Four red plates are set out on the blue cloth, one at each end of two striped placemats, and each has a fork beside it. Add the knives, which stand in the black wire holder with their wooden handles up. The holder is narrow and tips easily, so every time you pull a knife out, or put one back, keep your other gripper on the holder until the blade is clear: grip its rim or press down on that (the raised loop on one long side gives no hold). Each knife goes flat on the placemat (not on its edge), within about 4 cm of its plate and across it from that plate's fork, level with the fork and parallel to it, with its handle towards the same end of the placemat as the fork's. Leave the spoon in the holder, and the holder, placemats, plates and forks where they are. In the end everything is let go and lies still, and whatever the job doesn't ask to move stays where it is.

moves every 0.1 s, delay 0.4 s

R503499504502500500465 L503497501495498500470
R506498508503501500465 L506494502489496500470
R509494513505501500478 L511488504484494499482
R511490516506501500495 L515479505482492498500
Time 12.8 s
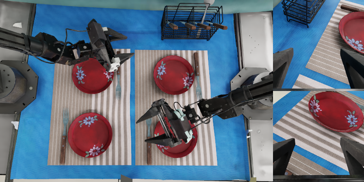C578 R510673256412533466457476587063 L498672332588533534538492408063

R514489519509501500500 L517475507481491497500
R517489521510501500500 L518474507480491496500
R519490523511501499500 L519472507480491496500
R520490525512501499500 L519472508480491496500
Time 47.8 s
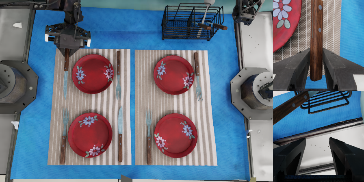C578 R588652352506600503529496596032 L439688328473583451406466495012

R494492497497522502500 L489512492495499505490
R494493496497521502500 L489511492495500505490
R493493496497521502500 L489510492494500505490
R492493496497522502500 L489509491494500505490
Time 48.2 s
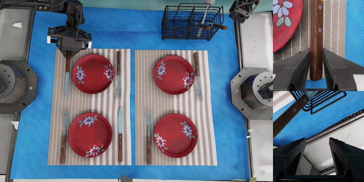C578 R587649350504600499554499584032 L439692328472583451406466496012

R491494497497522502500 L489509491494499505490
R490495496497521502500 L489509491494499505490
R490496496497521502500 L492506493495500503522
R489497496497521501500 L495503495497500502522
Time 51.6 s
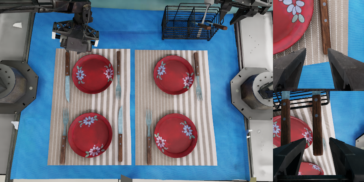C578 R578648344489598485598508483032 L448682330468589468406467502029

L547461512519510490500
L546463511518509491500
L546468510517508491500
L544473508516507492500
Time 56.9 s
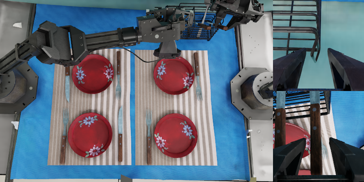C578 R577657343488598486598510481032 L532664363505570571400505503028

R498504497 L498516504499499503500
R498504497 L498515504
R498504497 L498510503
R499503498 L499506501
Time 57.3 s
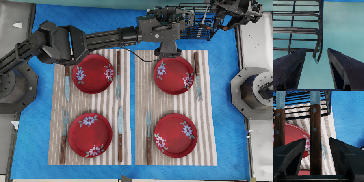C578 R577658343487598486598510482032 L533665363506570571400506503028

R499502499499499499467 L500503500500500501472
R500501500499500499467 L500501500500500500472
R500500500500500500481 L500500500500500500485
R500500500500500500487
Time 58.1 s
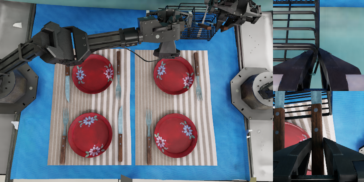C578 R577659342489598485598509484013 L532668364504571571400503502002

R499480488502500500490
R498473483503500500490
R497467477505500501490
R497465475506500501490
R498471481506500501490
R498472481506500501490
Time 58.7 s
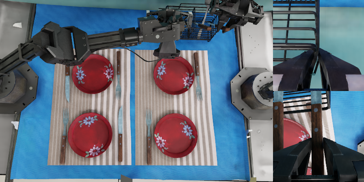C578 R577656339490598484598508484013 L533668364504571571400503503002

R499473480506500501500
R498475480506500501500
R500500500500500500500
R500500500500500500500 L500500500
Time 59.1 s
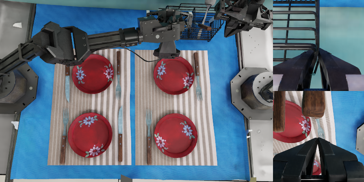C578 R576646330490599489598508484000 L533668364504571571400503503002

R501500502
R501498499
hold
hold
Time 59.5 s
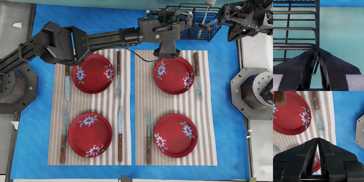C578 R576642325490599492599509486000 L533668364504571571400503503002

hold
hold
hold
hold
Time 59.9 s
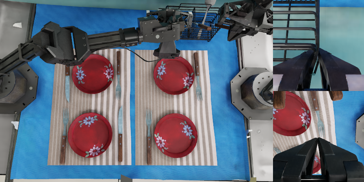C578 R576642325490599491599509485000 L533668364504571571400503503002

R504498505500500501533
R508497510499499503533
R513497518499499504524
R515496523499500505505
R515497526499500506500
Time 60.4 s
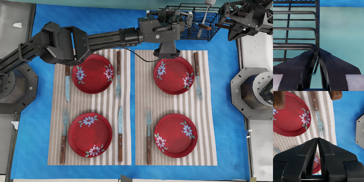C578 R576642325490599492598509485004 L533668364504570571400504502002

R514498527498500507500
R511501528498500507500
R509503526498500507500
R505503519499500505500
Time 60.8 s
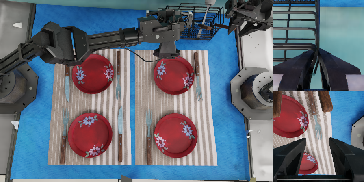C578 R581641331486599490598513488032 L533668364504570571400504502002

R502505515499499505500
R499507513499498506500
R499508513499499506500
R500506511499500504500
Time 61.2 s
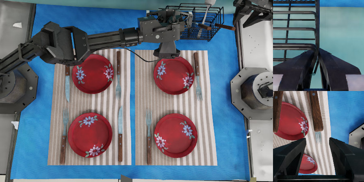C578 R585642338479597488597519488032 L533668364504570571400504502002

R499507507498500503500
R499507505498500503500
R498508504498500503500
R498509504498500503500
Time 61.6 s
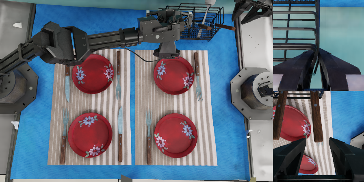C578 R585644342474596486597524490032 L533668364504570571400504502002

R498509503498499503500
R500506502
R501504502
R501503502
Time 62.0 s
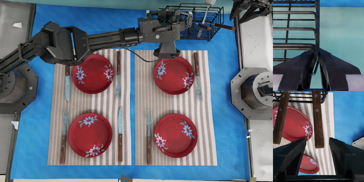C578 R584646344472595484596527491032 L533668364504570571400504502002

R501502501
R501502501
R501502501
R501502501
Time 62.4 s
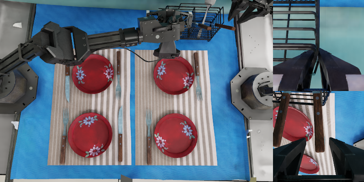C578 R584648344471594483596528492032 L533668364504570571400504502002

hold
hold
hold
hold
R498509498501500501500
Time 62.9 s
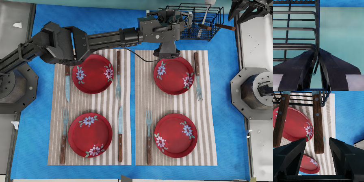C578 R584648344470594483595529491032 L533668364504570571400504502002

R495519497501500503500
R494523496
R493521496
R493517496
R493514496
R494509496
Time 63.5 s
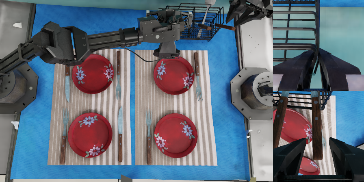C578 R583652344468593483595531491032 L533668364504570571400504502002

R496506497
R497503498
R497502498
R497501498
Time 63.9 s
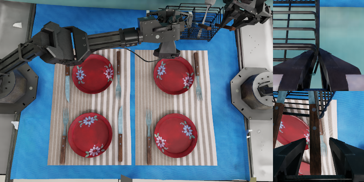C578 R582658343467593484594531490032 L533668364504570571400504502002

R497501497
R497501497
R497501497
R498500498
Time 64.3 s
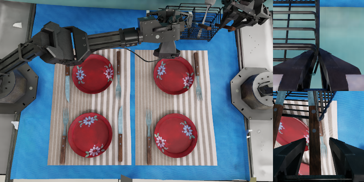C578 R582659343467593484594531490032 L533668364504570571400504502002

R498500498
R498500498500499500468
R499500499500499500468
R500500500500500500481
R500500500500500500487
R500500500500500500487
R500500500500500500487
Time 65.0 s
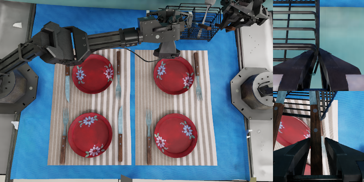C578 R581659343467593484594531491016 L533668364504570571400504502002

R500495497
R501489494
R501480487502500500490
R500473481
R503467475505500501490
R508464471506500502490
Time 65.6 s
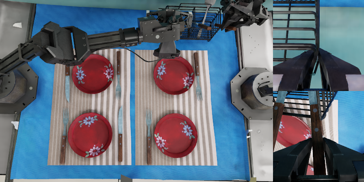C578 R581659342467593484594531491014 L533668364504570571400503503002

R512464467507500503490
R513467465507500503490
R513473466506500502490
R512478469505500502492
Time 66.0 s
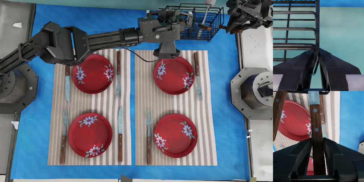C578 R582650335467593486594532492014 L533668364504570571400503503002

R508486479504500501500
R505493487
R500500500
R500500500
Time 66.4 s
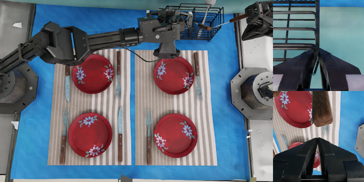C578 R586638323463593495593536496000 L533668364504570571400503503002

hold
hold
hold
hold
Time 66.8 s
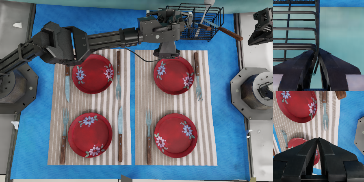C578 R587635319462593498593538497000 L533668364504570571400503503002

R501503508500497499533
R501505514501493498533
R502509523501490496524
R502510529501488496505
R503512532501486496500
R503512531501487496500
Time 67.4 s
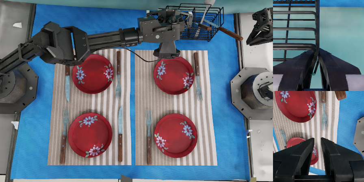C578 R587636320464593496593537500018 L533668364504570571400503503002

R502508523502492498500
R501507519502493499500
R501507517502493499500
R501508516501493499500
